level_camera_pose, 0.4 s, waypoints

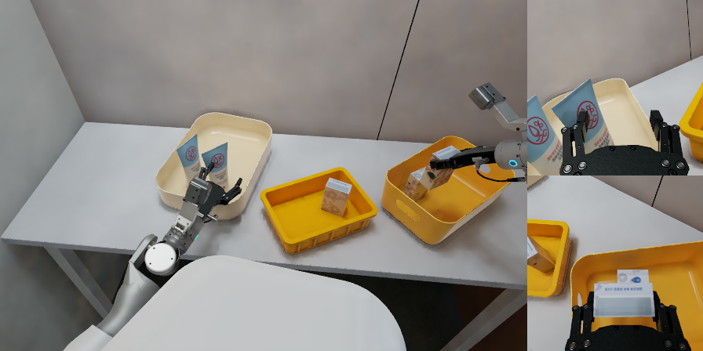R 420 563 592, -33 71 63, 89 0 46, 60. L -98 628 608, 44 -9 89, 87 29 -40, 72. Camera 769, 0 72 69, 100 0 0
R605641398467571563589500546060 L476657402544491589587529460072

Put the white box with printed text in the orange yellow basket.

R607642398468571563589500546054
